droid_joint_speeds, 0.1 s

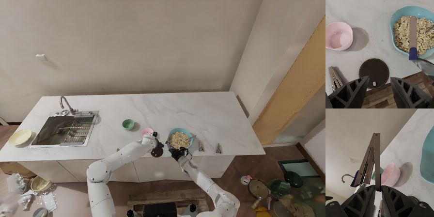R joints -58 -50 37 -80 106 -5 10, 596 -90 133, 84 54 -8, 24 -49 -84, 7. L joints -7 -66 12 -80 -132 38 44, 578 4 193, 48 -21 -85, -38 -92 1, 30. Camera -65 -10 1250, 69 -4 -72, -8 -100 -2

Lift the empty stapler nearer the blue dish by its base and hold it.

[0.03, -0.36, -0.03, 0.39, -0.02, -0.03, 0.41, 1.00, 0.00, 0.00, 0.00, 0.00, 0.00, 0.00, 0.00, 0.60]
